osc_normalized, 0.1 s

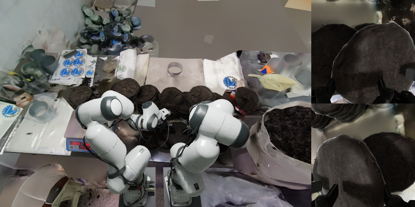R 316 -220 184, 11 46 -88, -21 -85 -48, 80. L 332 -90 179, -14 -44 -89, -16 -87 46, 77. Camera -189 16 1408, 53 -1 -85, -1 -100 0

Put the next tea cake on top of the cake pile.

[0.010, 0.090, 0.000, 0.000, 0.000, 0.000, -0.77, 0.006, 0.088, -0.001, -0.001, 0.001, 0.006, -0.71]
